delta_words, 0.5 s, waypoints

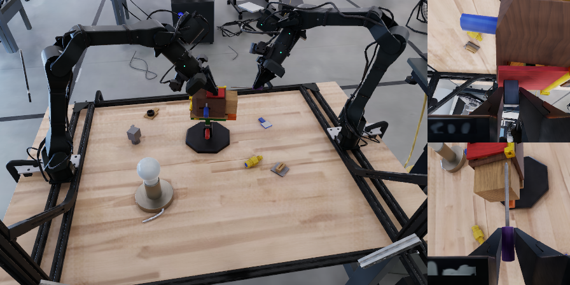R 135 522 818, -54 77 -33, -1 39 92, 11. L 1 507 774, 69 72 -8, 1 10 99, 14. Camera 726, 0 69 73, 100 0 0

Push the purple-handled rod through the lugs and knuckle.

R left 8 down 5 away 1 cw 1 close 11 L down 1 tipaway 0 close 14
